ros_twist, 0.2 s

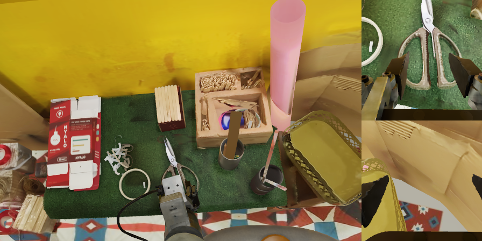R 405 -337 136, 76 21 -62, 25 -97 -2, 92. L 271 257 60, 57 15 -81, 27 -96 2, 46. Camera 149 182 873, 34 8 -94, 3 -100 -7

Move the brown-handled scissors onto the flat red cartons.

right_twist: {linear: {x: 0.000, y: 0.000, z: 0.000}, angular: {x: 0.00, y: 0.00, z: 0.00}}
right_gripper: {position: 0.092}
left_twist: {linear: {x: -0.006, y: -0.012, z: -0.020}, angular: {x: 0.04, y: 0.07, z: 0.11}}
left_gripper: {position: 0.045}
